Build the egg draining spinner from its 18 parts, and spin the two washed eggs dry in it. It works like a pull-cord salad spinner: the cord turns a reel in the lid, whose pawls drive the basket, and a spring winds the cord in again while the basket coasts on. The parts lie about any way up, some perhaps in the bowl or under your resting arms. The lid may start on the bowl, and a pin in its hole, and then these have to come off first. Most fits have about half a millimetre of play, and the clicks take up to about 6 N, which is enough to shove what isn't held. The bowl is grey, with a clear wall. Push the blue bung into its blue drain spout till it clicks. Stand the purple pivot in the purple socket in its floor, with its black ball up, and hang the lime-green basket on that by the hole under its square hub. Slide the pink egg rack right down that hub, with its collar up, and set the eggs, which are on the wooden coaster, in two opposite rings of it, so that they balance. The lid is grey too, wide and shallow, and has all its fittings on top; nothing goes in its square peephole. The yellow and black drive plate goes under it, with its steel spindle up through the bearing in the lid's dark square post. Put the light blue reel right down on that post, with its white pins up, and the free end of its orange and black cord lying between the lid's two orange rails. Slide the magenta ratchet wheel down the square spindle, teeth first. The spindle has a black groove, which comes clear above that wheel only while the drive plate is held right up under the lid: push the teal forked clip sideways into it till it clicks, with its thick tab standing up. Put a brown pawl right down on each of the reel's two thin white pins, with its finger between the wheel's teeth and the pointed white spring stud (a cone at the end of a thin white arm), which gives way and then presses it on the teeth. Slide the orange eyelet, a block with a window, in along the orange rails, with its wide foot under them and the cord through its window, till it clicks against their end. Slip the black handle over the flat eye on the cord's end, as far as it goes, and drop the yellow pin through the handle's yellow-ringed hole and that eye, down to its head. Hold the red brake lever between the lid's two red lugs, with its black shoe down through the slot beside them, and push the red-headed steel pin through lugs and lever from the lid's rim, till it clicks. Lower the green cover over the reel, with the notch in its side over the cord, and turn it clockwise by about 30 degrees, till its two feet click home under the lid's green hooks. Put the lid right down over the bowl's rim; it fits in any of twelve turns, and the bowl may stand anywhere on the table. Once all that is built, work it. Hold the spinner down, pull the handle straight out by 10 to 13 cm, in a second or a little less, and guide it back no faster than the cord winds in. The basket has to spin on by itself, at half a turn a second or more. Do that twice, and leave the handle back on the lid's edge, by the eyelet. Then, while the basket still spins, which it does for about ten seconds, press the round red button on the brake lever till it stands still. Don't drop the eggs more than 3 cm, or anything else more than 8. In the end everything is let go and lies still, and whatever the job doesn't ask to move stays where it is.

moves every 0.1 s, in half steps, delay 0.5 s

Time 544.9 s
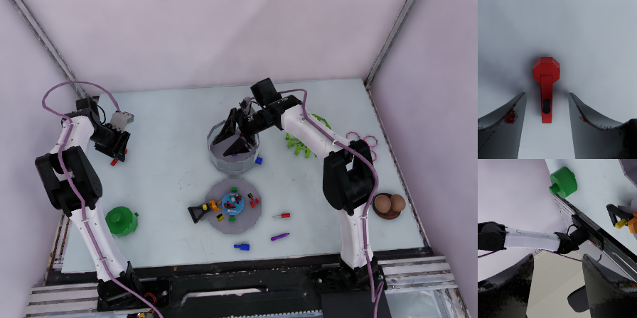C560 R480681364415551487552581474046 L386727385515596526588499453041

L498496502
L498496502
L498496502
L498496502
L498496502
L498496502
L498496502
L498496502
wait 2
L498500498500500500460
L498500496500500500460
L500500496500500500471
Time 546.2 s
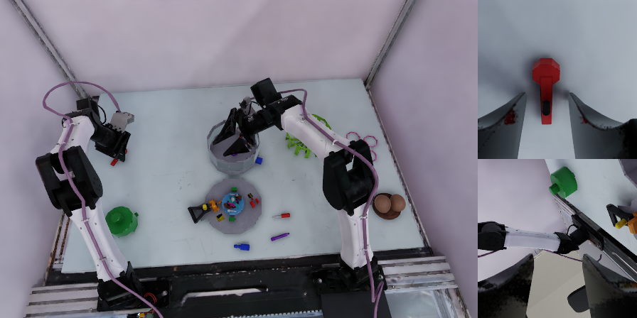C560 R480681364415551487552581474046 L386728385515596526588499453041

L500500496500500500490
L500500496500500500490
L500502496500500500490
L500502496
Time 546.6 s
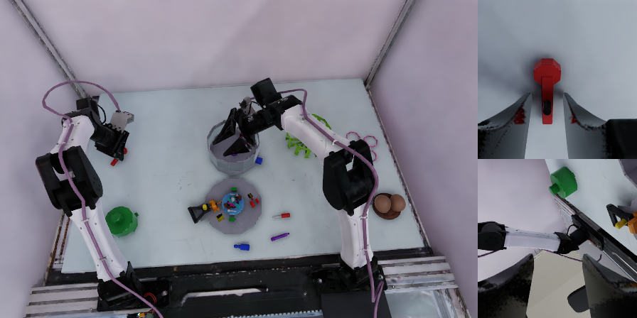C560 R480681364415551487552581474046 L386727385514595526588499453020

hold
hold
hold
hold
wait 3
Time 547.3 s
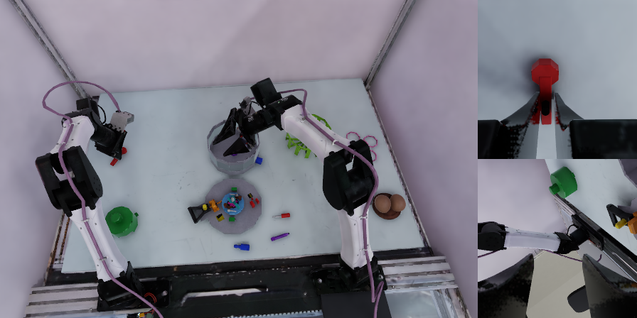C560 R480681364415551487552581474046 L386727385514595526588500453011

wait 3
R498500500 L500490496
L498482496
L494462496
L489442493498498500490
L462430495
L436424501
L432436499
L429450490
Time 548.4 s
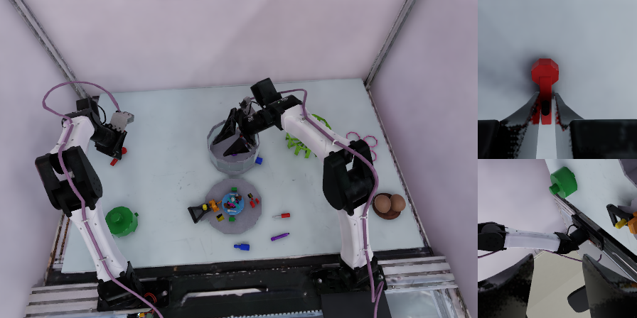C560 R480681364415551487552581474046 L386727385514595526588500453011

L437468483496506500490
L445478484494508498490
L480478480506512504490
L510476475515516509490
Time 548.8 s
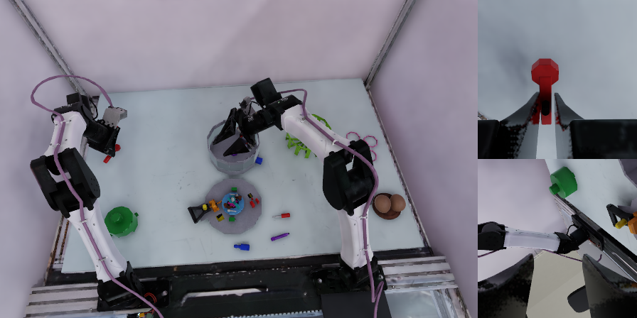C560 R480681364415551487552581474046 L380719385513595527589500455011

L553476470525518516490
L567444495542518525490
L556426531554516530490
L559430543556514533490
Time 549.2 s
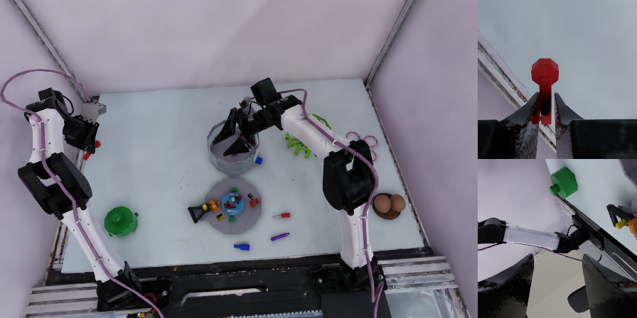C560 R480681364415551487552581474046 L368712383510595528590503457011

L557448539552510532490
L558466525544506528490
L564460521544506528490
L564446525550504528490
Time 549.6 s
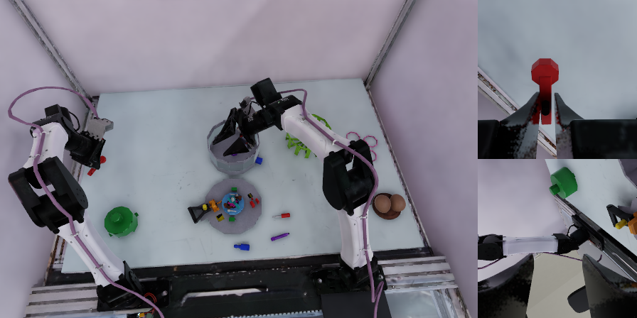C560 R480681364415551487552581474046 L376715370511596527588504452011

L560442525550504526490
L564438521548502526490
L564436523548502524490
L567440519546500524490
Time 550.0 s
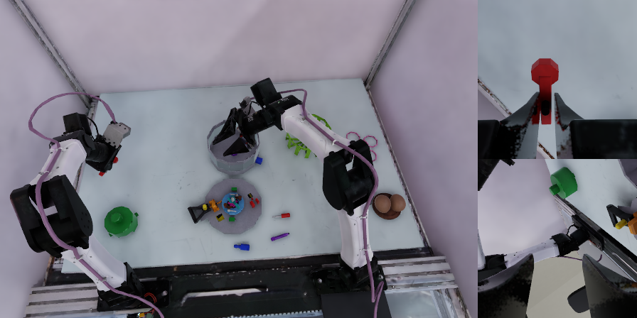C560 R480681364415551487552581474046 L388712367503591542582522447011

L569438514546500522490
L569432512546498522490
L567428509547498520490
R494504498 L570426508547498520490
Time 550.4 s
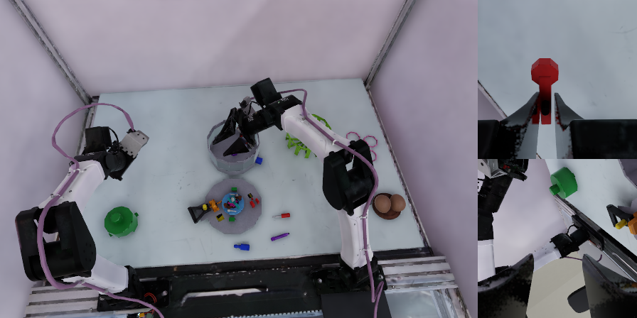C560 R480681364415551487552581474046 L400710364496583555576539447011

R488508497 L570428504547496518490
R480512496 L570430502547496518490
R476516494 L572432502547496516490
R471520490 L572432502547494516490
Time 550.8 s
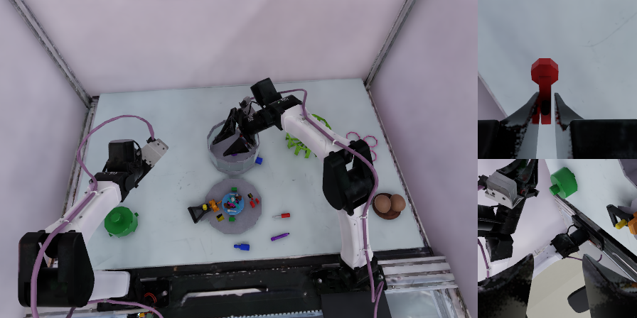C560 R480681364415551487552581474046 L413706360491574566568553449011

R469520485 L572434504547494514490
R469518485 L576438508539490509490
R471520486 L577442510532488503490
R471520488 L581448515526486498490
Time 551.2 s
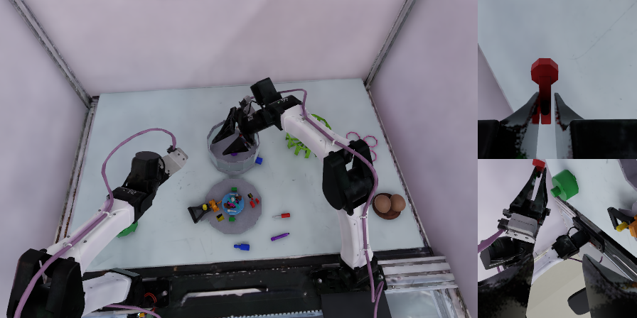C560 R479681365414551489552582474046 L426702357489563577558567454011

R479518488 L583452519522486496490
R485516487 L577456520519486493490
R491510487 L565462519515486493490
R493508487 L553470516513488493490
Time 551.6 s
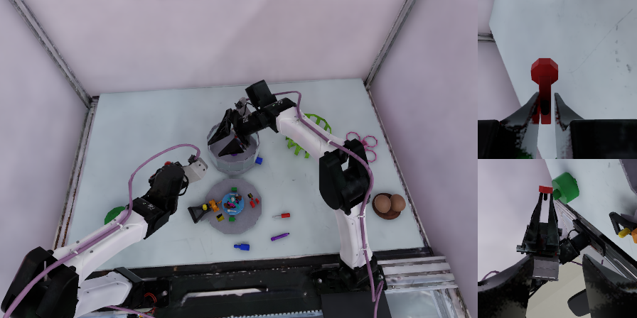C560 R476683365414550488552582474046 L438698354487550585549578461011

R493510487 L543474512510490495490
R493510485 L539476509510490495490
R495510486 L535476511510492497490
R497510488 L533474513510492495490
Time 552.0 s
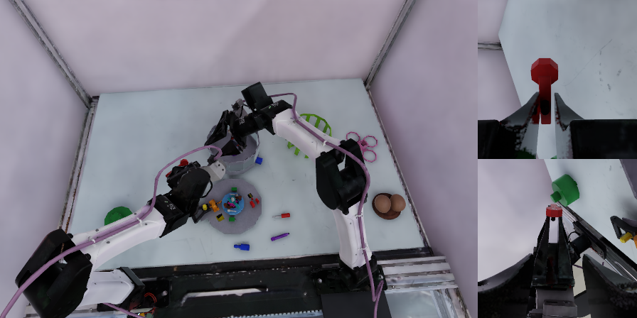C560 R474684365414550489552582474046 L451695355486545588549581466011

R501508492 L529476512508492497490
R502502498 L531476511508494495490
L533476511508494497490
L529478508508494497490
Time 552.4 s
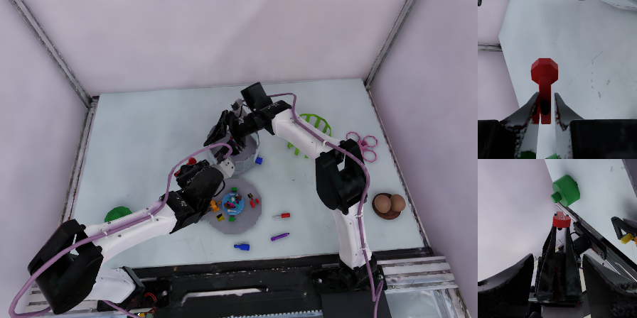C560 R473684364414550488552582475046 L456694356485544588549581468011

L523478510508494497490
L517478509508494497490
L513478509510494497490
L513476509510494497490
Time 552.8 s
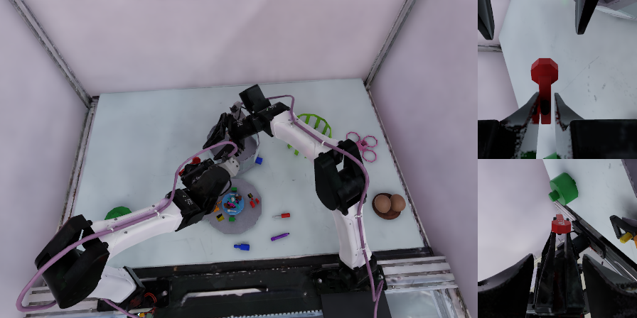C560 R473686363415551487552581474046 L459694356484544588550581469011

L515476509510496495490
L513480509508496495490
L509486507506498496490
L504492506
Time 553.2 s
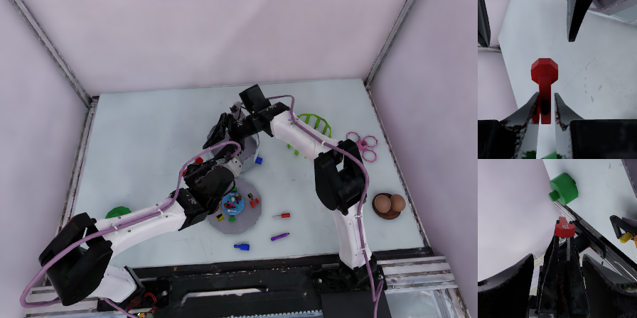C560 R473686363415551487552581474046 L461694356484544588550581468011

L504496504
L504498502
hold
hold
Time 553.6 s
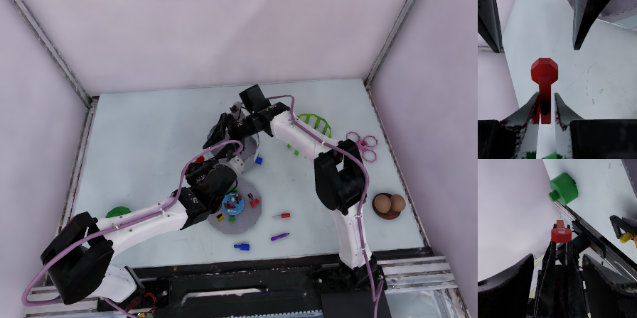C560 R473686363415551487552581474046 L462692357483542589551581471011

hold
hold
hold
R490504497502502500500
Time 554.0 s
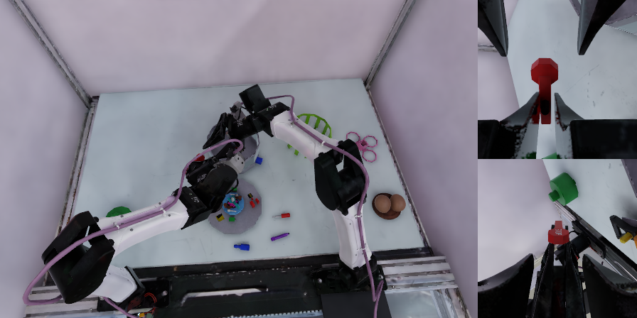C560 R473686363415551487552581474046 L462691357482541589551581473011

R480510496502504498500
R480510496
R472506496
R470504496506500502500
R472506498506502500500
R472510498506500500500
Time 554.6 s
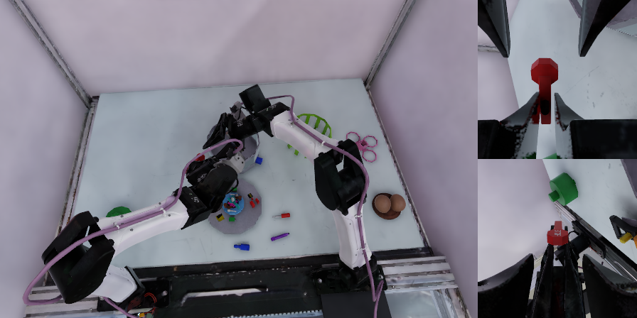C560 R473686363415551488553581473046 L463691357482541590552581473011

R474512498
R474514498
R474516500
R478516502
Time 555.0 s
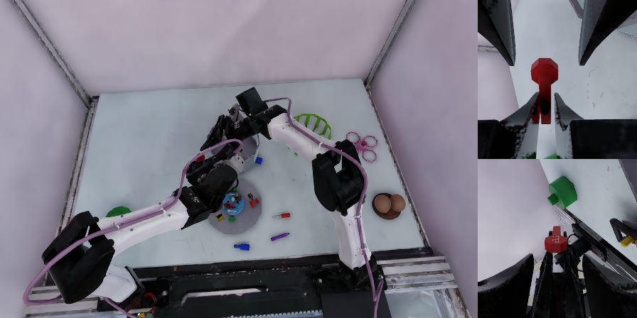C560 R470687362416552489553580473046 L463691357482541590552581473011

R482516503
R486512503
R486510503
R486508503
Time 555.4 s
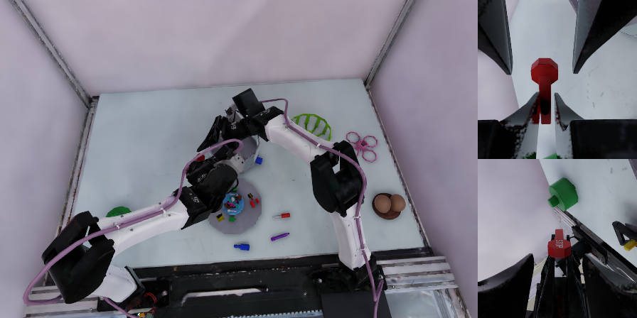C560 R468687362416553490553580474046 L463691357482541590552581473011

R486508503
R488508501
R492504501
R496498504
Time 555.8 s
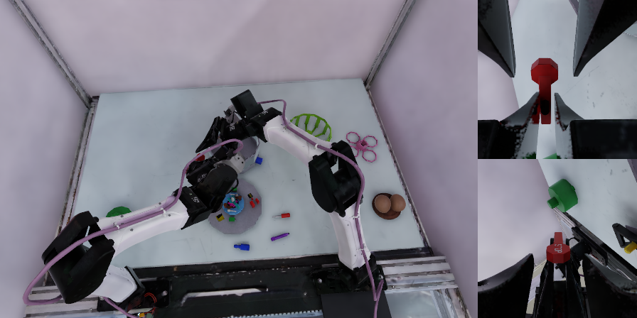C560 R467688362416553490554580473046 L463691357482541590552581473011

R498494504
R500496502
R500496502
R500496502
